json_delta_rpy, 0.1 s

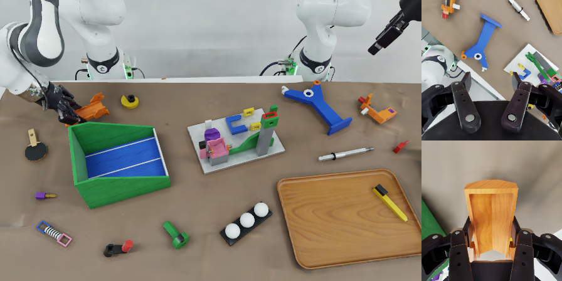R 330 -431 54, -17 42 -89, -94 -34 2, 50. L 333 421 341, -12 -28 -95, 80 -59 7, 64. Camera 1030 -45 896, -58 3 -82, 2 100 2

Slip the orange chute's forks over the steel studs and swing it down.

{"right": {"position": {"x": 3.4, "y": 8.9, "z": 14.4}, "rotation": {"roll": -5.4, "pitch": 1.1, "yaw": 2.6}, "grip": 0.11}, "left": {"grip": 0.74}}
